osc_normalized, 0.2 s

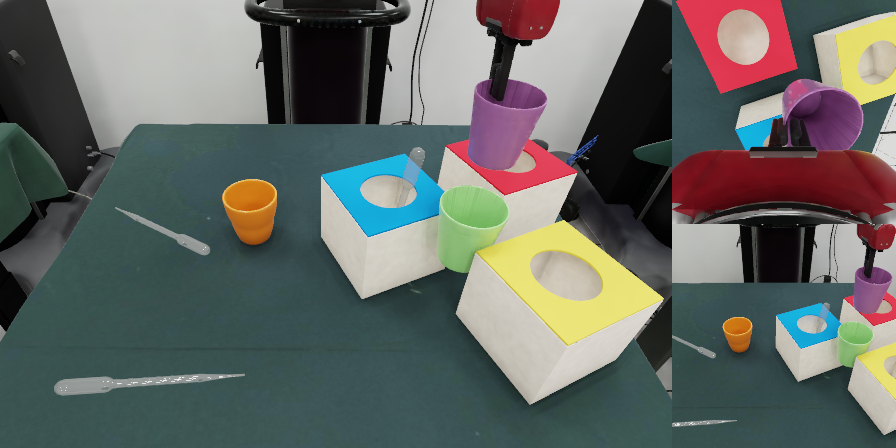R 591 173 244, 14 1 -99, 98 11 14, 3. Camera 1070 -35 458, -75 5 -66, 4 100 2

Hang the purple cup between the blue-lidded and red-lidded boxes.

[-0.184, -0.120, -0.162, -0.005, 0.013, 0.381, 1.00]
